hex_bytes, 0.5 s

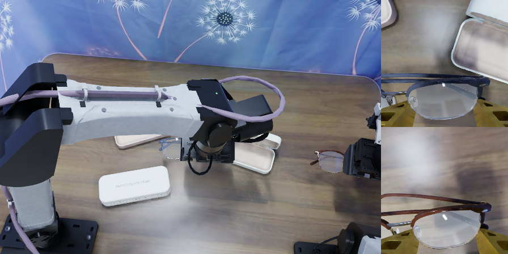R 354 593 248, 7 98 21, 97 -2 -23, 50. L 33 626 306, -2 96 28, 100 2 -2, 50. Camera 709, 0 86 51, 100 0 0

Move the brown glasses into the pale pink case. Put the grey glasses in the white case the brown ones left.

7EC7EB8148077FB80582A65BBDB80778B741ADA82B
